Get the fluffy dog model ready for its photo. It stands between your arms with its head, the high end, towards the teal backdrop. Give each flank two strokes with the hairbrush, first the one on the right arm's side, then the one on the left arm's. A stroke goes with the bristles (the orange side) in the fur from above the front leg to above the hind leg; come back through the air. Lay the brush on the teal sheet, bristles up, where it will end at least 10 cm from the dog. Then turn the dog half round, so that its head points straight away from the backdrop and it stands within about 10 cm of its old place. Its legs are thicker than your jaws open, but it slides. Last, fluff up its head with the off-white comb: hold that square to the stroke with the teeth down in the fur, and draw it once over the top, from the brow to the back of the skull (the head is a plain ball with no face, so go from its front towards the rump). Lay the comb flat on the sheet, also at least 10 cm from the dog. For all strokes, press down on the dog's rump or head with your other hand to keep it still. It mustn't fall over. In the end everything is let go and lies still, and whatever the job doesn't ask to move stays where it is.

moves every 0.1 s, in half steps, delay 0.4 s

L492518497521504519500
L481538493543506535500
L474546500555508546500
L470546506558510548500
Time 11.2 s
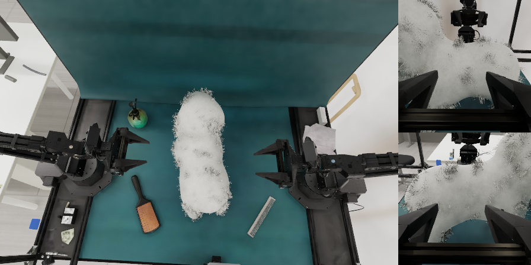C564 R545681311400506501501500600057 L459679319600498496496498400056

L467550508552516550500
L463556509544518553500
L461560509532522556500
L462566505528526558500
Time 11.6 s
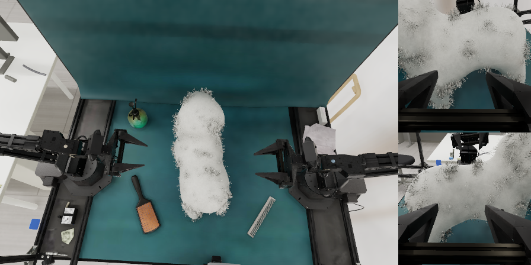C564 R545681311400506501501500600057 L455688319597522495491522403056

L466572504518532557500
L468572500510536555500
L470570502498536550500
L474568500489540545500
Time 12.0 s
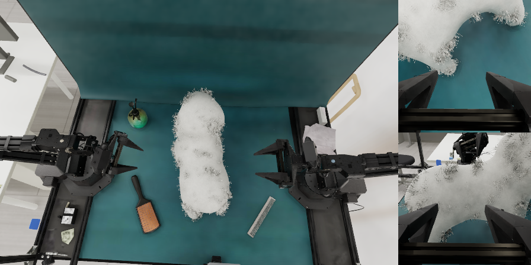C564 R545681311400506501501500600057 L448701320583556494465543417056

L472566502479540538500
L468564504470538532500
L458558499462538523500
L449556494453538519500
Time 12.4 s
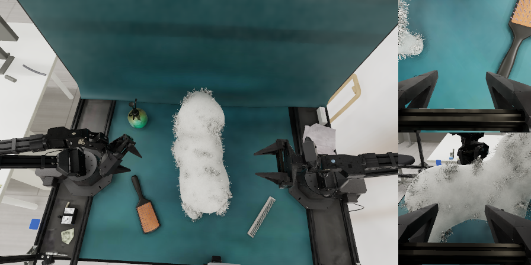C564 R545681311400506501501500600057 L441716320555581482432532434056

L465534492467522510500
L483512491480506505500
L495500490492502501500
L497498492
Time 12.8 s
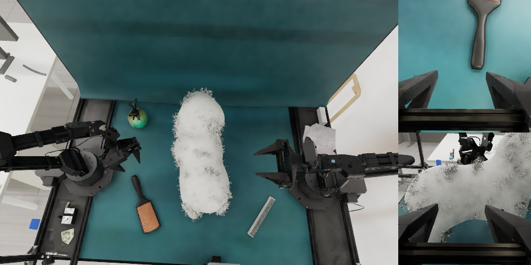C564 R545681311400506501501500600057 L434729321530585457412508453056

L497498492
L497498492
L500498496
hold
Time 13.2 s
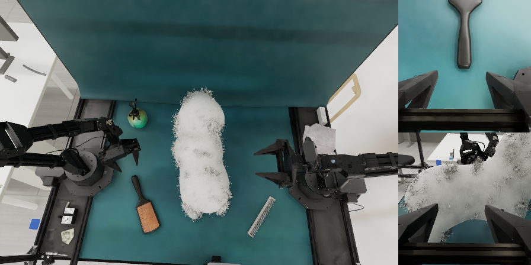C564 R545681311400506501501500600057 L431732321524581447409500458056

hold
hold
L503522492500500500495
L505544486500500500495
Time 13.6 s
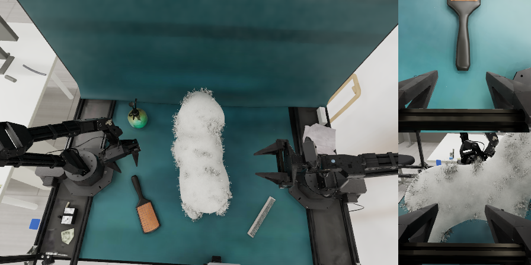C564 R545681311400506501501500600057 L431732321524580446409499458056

L507558481500502502492
L508560477500502502495
L510558473
L510558467
L508544471
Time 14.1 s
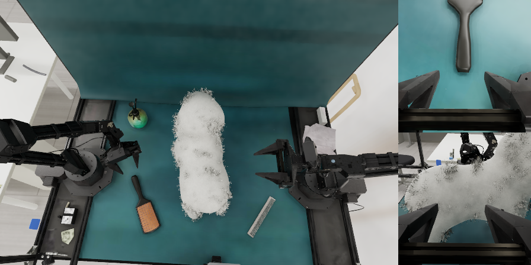C564 R545681311400506501501500600057 L431737320525580446409500458051

L505532480
L501518486
L499512490
L497506492500502502460
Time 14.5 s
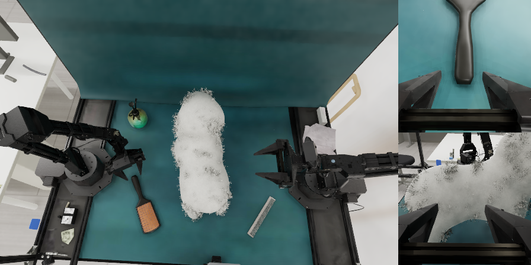C564 R545681311400506501501500600057 L434747315525580445409500458048

L498504494500502502460
L496502494500502500468
L496502494500504502479
L496502494500504502479
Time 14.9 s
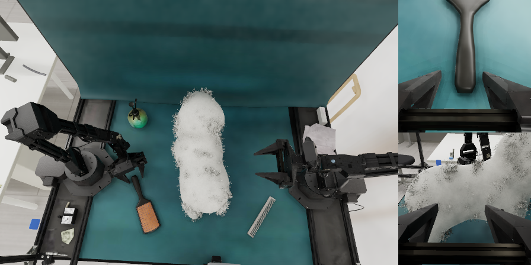C564 R545681311400506501501500600057 L435750314525580446410500457040

L494502494500502502479
L496502494
L496502496
L496502498
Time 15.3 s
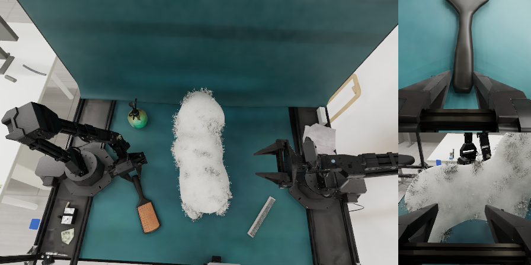C564 R545681311400506501501500600057 L435750314525580446410500457023

L496502498
hold
hold
L502464500502502498490
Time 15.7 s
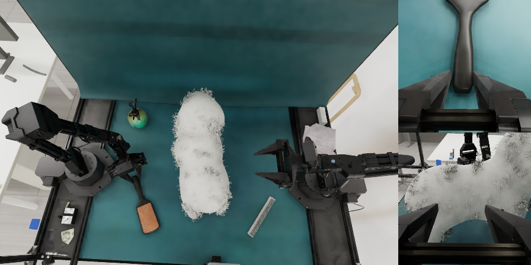C564 R545681311400506501501500600057 L435750313525580446409500458023

L508426499
L540392499505510484490
L570376503508516471490
L592370499511520463490
L604368495515520461490
L578406496510514471490
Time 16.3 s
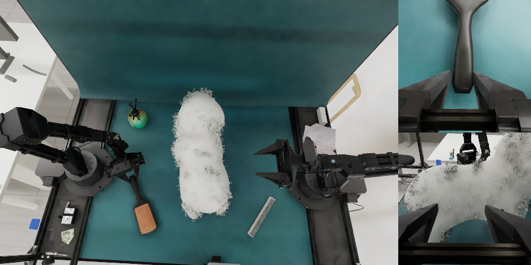C564 R545681311400506501501500600057 L434743312523581446409498459023

L544446499505506482490
L525470506501498490490
L521476509501496492490
L523478508499496492490
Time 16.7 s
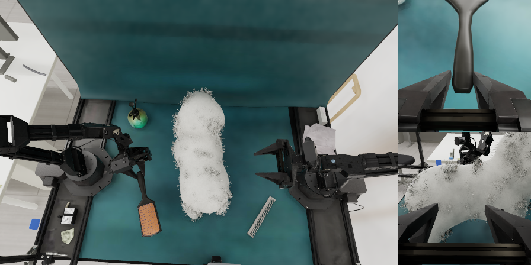C564 R545681311400506501501500600057 L446725311530580448406516471023

L523478506499496492490
L516482505499498492490
L510488503
L506492504
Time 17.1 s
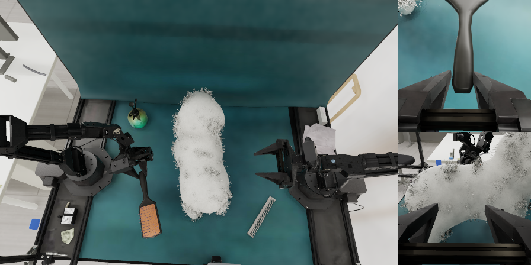C564 R545681311400506501501500600057 L448722310531580448406519473022

L504496504
hold
hold
hold
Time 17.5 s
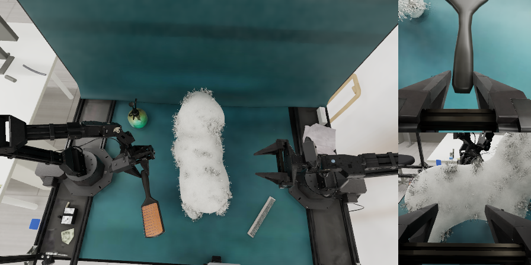C564 R545681311400506501501500600057 L450720311533579448406521472022

hold
R490490497501498482500 L530458494511506487490
R479478491503496464500 L563414486520514473490
R478466496501496454500 L582384474527520462490
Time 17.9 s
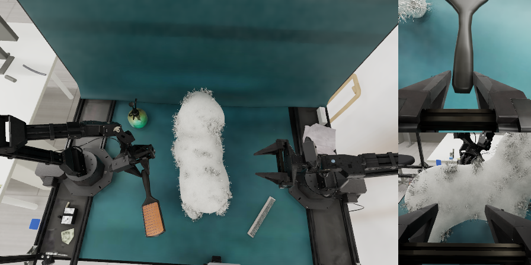C564 R545681311400506501501500600057 L450719311534579448407522472022

R482462501498498450500 L584378470527520458490
R486466505492496446500 L586376472527514458490
R491466511486496447500 L588374474525512458490
R491466509476490450500 L592374475525510458490
R488464505471484452500 L597380479527508460490
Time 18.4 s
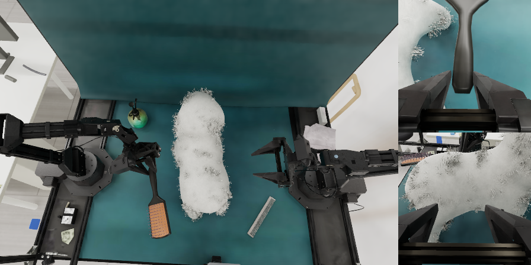C564 R542680310404529499499499600057 L461705309543578454410540483022

R484460503463476461495 L605386485529506460490
R480456503456470467495 L611390486531504460490
R479448510450464479495 L622400495537502459490
R479442512447462488500 L629410503543502459490
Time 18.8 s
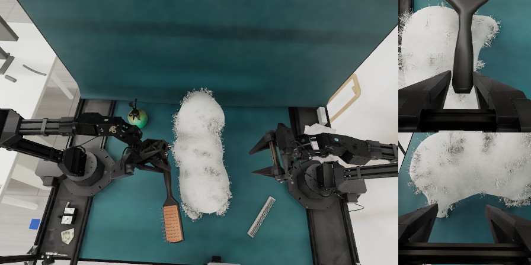C564 R540677310421560490494508599057 L476684305559572463422563498022

R483438521448460496500 L636430518551500462490
R490438527448458500500 L640442528558498464490
R503442538448456504500 L637468542564498471490
R513446543448456506500 L634482555568498475490
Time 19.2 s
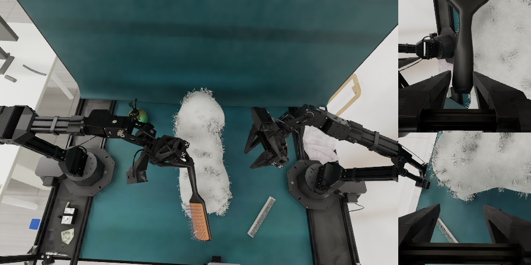C564 R537672311440569459480537591051 L496667304573563475438577515022

R512460529466472506500 L585484536547498483490
R511470511486488507500 L537480515523500488490
R506476500497496508500 L508474503507500491490
R506478496501496508500 L502472498503502492490
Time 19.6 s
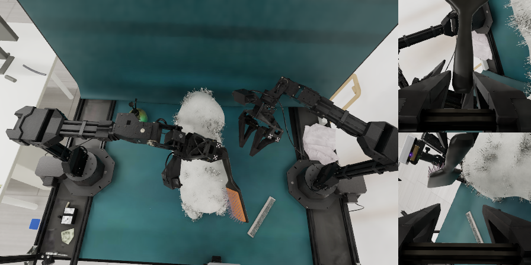C564 R534665317458552426462565566050 L521661311583555497451576543022

R504480498501498508500 L500474498501500492490
R504480498501498508500 L500476496499500492490
R504484498502498506500 L498480496
R506488498 L498482496
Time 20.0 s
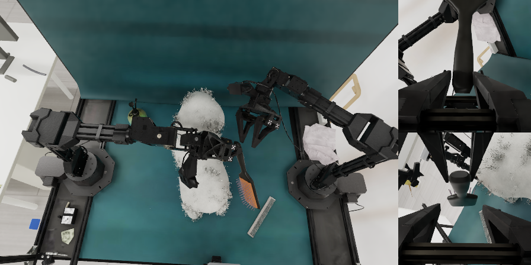C564 R535664320464543417458572556050 L528662315585553505453570554022

R504490498 L498484496
R504492498 L496488496
R502496498 L496490496
R502496500 L496492498
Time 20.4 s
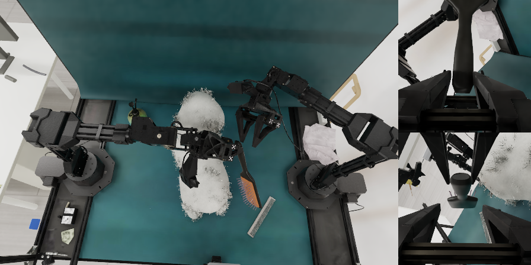C564 R535662320464542417456571555050 L529661315586551505455571554022

L498496498
hold
hold
hold
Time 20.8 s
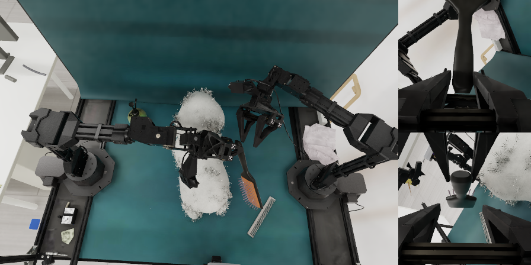C564 R536661319464543417455570555050 L529660315587550505456571554022

hold
L500504502
R492510476
R487520455
R479530435498500498495
R477538427496498496495
R480532443 L500504502
R487524461
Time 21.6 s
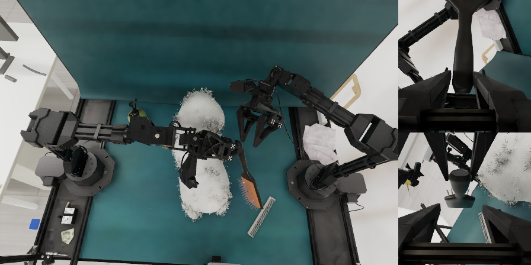C564 R535661318463543418455569556050 L529659314587550505456572554022

R492516476
R497514484
R499510488500498496460
R501508490500498498460
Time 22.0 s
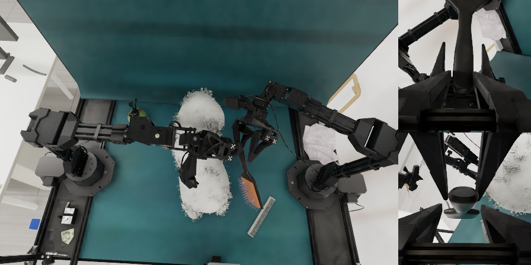C564 R532665309463542417455570556046 L529659314587550505456572554022

R501508490500498498469 L500504502
R501510490498498496479
R501508490500498496479
R501508492500498498479
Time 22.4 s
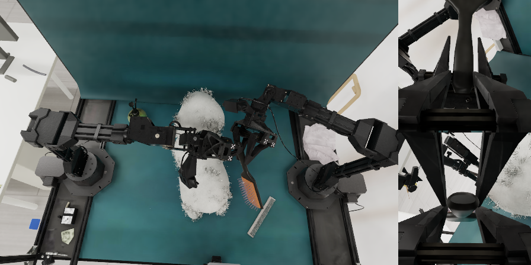C564 R531666307463542418455570556027 L529659314587550505456572554022

R502508494
R500508496
R502506498
R502504498
